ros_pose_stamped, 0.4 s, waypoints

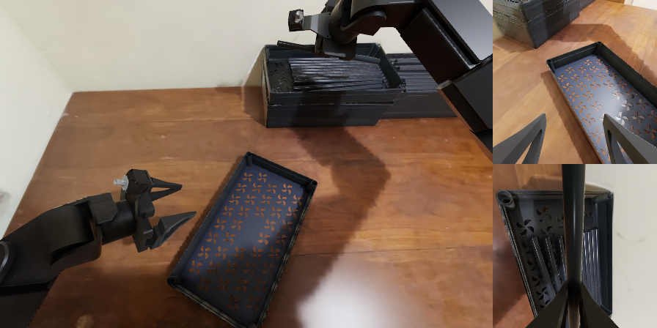R 691 -142 231, 53 14 -83, 85 -8 53, 10. L 363 145 148, 46 -73 -50, -85 -53 0, 60. Base. Camera 221 28 537, 49 0 -87, -1 -100 0
right_pose: {position: {x: 0.6909, y: -0.1420, z: 0.2310}, orientation: {x: 0.692, y: 0.662, z: 0.252, w: 0.139}}
right_gripper: {position: 0.0103}
left_pose: {position: {x: 0.3629, y: 0.1453, z: 0.1482}, orientation: {x: 0.758, y: -0.420, z: 0.437, w: 0.242}}
left_gripper: {position: 0.0598}
base: {forward: 0.0000, left: 0.0000, turn_left: 0.000}

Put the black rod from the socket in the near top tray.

right_pose: {position: {x: 0.7345, y: -0.2015, z: 0.1978}, orientation: {x: 0.677, y: 0.686, z: 0.173, w: 0.202}}
right_gripper: {position: 0.0000}
left_gripper: {position: 0.0602}
